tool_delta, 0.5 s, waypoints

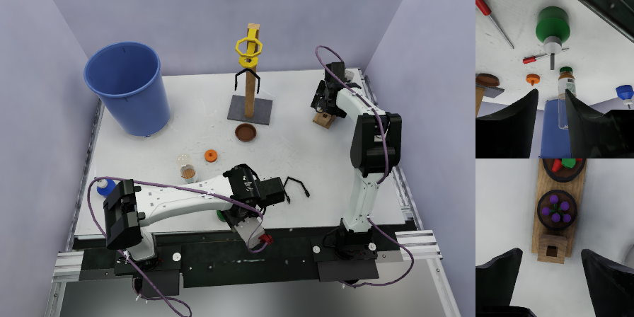R 341 885 680, 26 80 54, 90 -1 -43, 77. L -31 803 284, -10 98 15, -83 0 -56, 32. Camera 957, 0 88 47, 100 0 0

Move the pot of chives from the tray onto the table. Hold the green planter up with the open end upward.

R517504510497506504501 L500500500500500500501
